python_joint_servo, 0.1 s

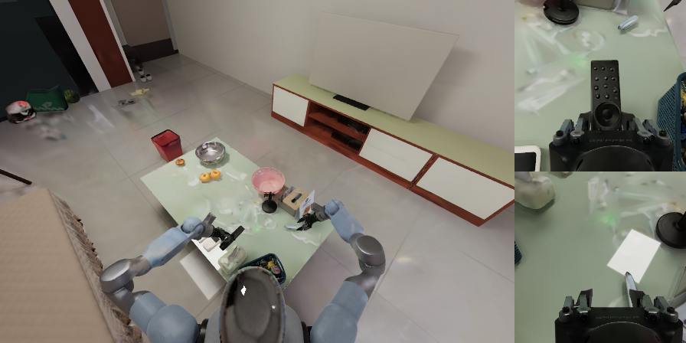R joints 22 49 -80 47 50 1 -61, 619 -256 134, 11 53 -84, 98 -19 0, 53. L joints -5 -32 52 -91 -70 42 25, 520 145 161, 21 -58 -79, -73 -63 26, 43. Camera -74 -6 1340, 69 1 -72, 2 -100 1
right.servo_j([0.390, 0.852, -1.392, 0.827, 0.864, 0.011, -1.064])
right.gripper.move(0.053)
left.servo_j([-0.092, -0.553, 0.906, -1.584, -1.226, 0.728, 0.432])
left.gripper.move(0.043)

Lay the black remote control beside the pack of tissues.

right.servo_j([0.429, 1.009, -1.498, 0.734, 0.652, -0.047, -0.981])
left.servo_j([-0.424, -0.588, 1.377, -1.628, -1.390, 0.736, 0.137])
left.gripper.move(0.000)
